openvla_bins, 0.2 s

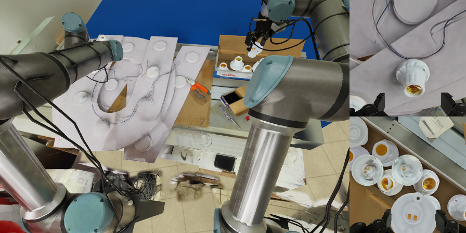R 401 -345 838, 8 45 89, -92 38 -11, 71. L -463 -314 914, -29 11 95, -68 68 -28, 87. Camera 752, -8 -46 -89

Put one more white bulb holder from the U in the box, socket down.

129 131 134 128 128 128 89 128 128 128 128 128 128 255
